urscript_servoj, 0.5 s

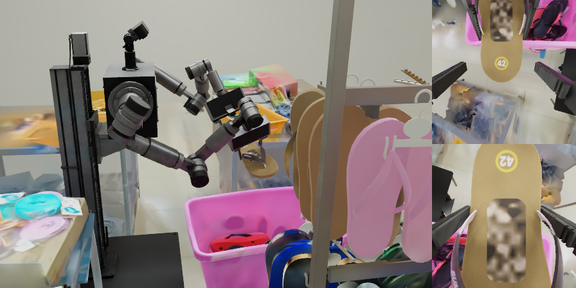R joints 145 -107 -74 -88 14 127 -93, 445 -112 880, 20 56 -80, 93 14 33, 83. L joints -147 -112 156 -96 -30 108 -2, 416 -45 935, 38 -32 -87, -92 -13 -36, 92. Camera 77 -1703 1511, 13 93 -34, 99 -14 0
servoj([2.5392, -1.8618, -1.2830, -1.5294, 0.2406, 2.2106, -1.6302]) # right
rq_move(26) # right
servoj([-2.5629, -1.9492, 2.7183, -1.6796, -0.5187, 1.8771, -0.0336]) # left
rq_move(1) # left

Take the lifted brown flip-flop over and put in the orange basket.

rq_move(139) # right
servoj([-2.5530, -2.0012, 2.7319, -1.4552, -0.5129, 1.7709, 0.0064]) # left
rq_move(0) # left
